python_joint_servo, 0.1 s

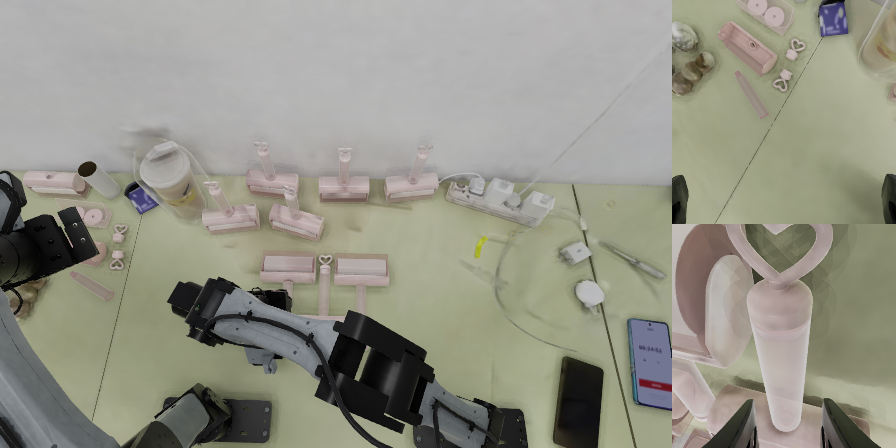R joints 69 131 103 -70 24 -112, 209 125 50, 34 -27 -90, -1 96 -29, 34. L joints 40 77 98 -83 0 10, 216 410 314, 36 30 -88, 52 -85 -8, 98. Camera 57 11 811, 39 1 -92, 3 -100 0
right.servo_j([1.210, 2.292, 1.805, -1.230, 0.422, -1.960])
right.gripper.move(0.034)
left.servo_j([0.698, 1.342, 1.714, -1.453, 0.000, 0.173])
left.gripper.move(0.098)

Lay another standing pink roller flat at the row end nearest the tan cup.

right.servo_j([1.212, 2.284, 1.803, -1.231, 0.415, -1.958])
